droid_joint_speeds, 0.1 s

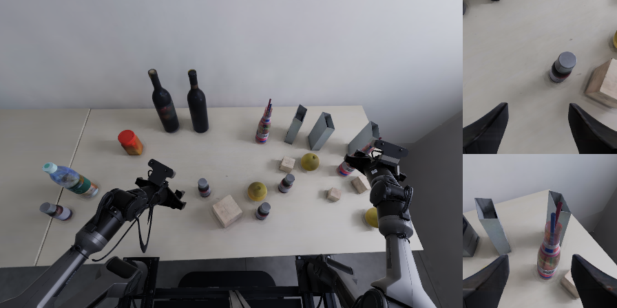R joints -24 66 -44 0 16 -1, 319 -448 259, 76 -34 -55, -41 -91 1, 64. L joints -24 63 -41 -4 42 7, 238 180 192, 47 -26 -85, -49 -87 0, 65. Camera -3 9 861, 48 -3 -88, -1 -100 2

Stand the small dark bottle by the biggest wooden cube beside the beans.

[-0.01, 0.13, -0.01, -0.06, -0.11, 0.08, 0.35, -0.31, 0.46, -0.07, 0.08, -0.40, -0.16, 0.35]
